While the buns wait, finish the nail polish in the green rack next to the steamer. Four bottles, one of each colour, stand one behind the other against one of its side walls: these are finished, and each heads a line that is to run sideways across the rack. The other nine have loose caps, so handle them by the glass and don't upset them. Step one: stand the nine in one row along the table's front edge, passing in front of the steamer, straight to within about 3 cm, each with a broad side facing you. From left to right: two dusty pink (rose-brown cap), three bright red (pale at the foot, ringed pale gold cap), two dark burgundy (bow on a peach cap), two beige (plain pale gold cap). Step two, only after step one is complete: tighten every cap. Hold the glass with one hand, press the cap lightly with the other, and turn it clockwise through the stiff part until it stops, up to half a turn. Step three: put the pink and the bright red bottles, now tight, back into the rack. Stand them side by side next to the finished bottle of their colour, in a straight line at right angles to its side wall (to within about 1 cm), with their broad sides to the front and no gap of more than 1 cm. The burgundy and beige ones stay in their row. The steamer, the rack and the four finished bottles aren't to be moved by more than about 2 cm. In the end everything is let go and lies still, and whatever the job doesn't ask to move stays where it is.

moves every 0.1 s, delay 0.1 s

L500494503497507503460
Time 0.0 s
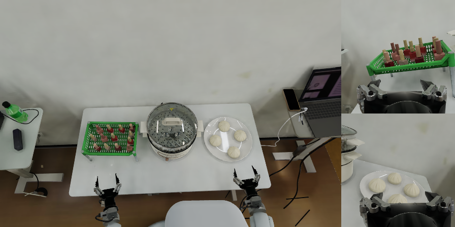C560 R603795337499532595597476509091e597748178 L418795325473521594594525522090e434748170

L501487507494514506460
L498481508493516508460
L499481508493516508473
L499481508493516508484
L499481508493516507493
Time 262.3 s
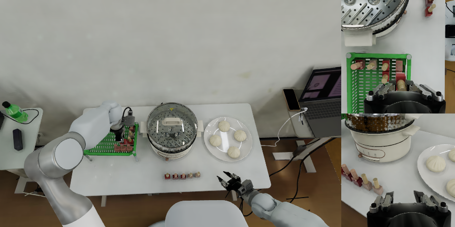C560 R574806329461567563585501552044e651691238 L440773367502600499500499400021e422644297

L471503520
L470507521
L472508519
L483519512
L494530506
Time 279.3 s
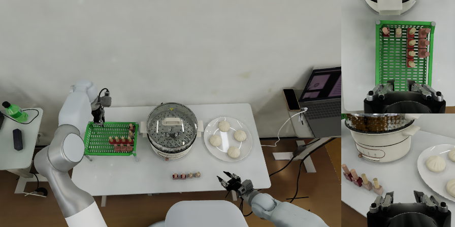C560 R574806329461567563585501552044e651691238 L414766387502600499499499400028e420657303

hold
hold
hold
hold
hold
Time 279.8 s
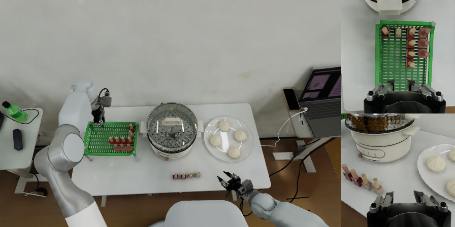C560 R574806329461567563585501552044e651691238 L414766387502600499499499400028e420657303

done
